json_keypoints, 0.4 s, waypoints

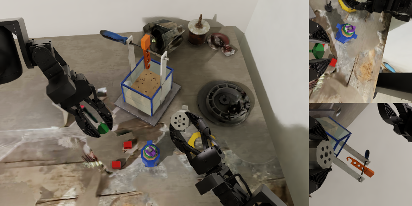R 476 32 132, 75 65 13, 46 -65 60, 52. L 403 240 165, -34 -49 -80, -63 75 -20, 29. Camera 150 59 777, 50 8 -86, 15 -99 0
{"right": {"points": [385.6, -45.7, 117.2, 459.0, 55.6, 110.6, 492.3, 8.8, 153.9]}, "left": {"points": [443.5, 298.8, 261.4, 387.9, 258.2, 160.1, 418.6, 221.2, 169.9]}}

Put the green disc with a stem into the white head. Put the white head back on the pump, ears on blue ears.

{"right": {"points": [375.3, -45.5, 130.8, 461.5, 38.5, 143.4, 464.6, 25.3, 171.3]}, "left": {"points": [457.2, 282.4, 296.6, 408.5, 210.4, 213.2, 423.5, 197.9, 217.7]}}
